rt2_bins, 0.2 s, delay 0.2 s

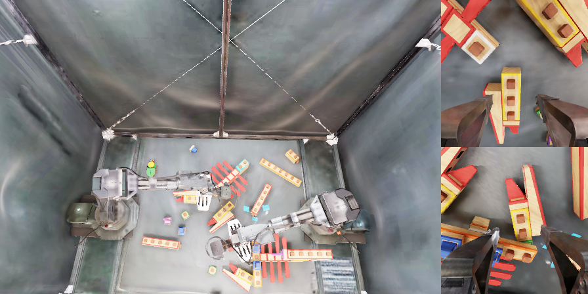R -110 -79 109, -1 -1 -100, 94 34 -1, 47. L 78 76 81, 0 2 -100, -100 1 0, 54. Camera -220 17 1235, 43 -1 -90, 2 -100 2

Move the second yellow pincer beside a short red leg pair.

0 128 128 128 128 128 128 79 128 128 124 128 128 128 51
